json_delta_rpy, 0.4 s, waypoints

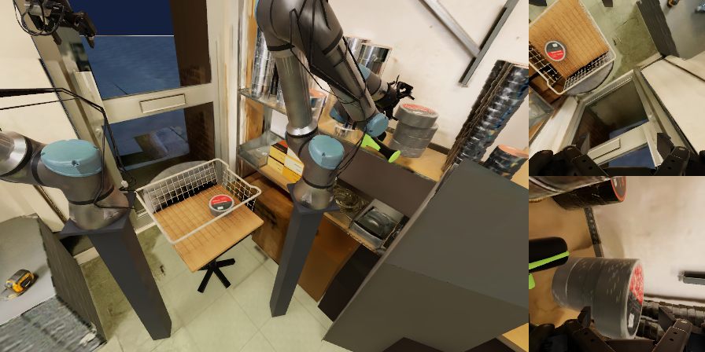R 172 -760 202, 5 -92 -39, 7 -39 92, 88. L 372 426 320, 46 2 -89, 0 100 3, 88. Camera -567 1 482, 76 -21 -61, -20 -98 10

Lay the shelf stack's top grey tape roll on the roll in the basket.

{"right": {"position": {"x": -0.3, "y": 1.3, "z": -17.1}, "rotation": {"roll": -0.9, "pitch": -3.1, "yaw": -1.5}}}
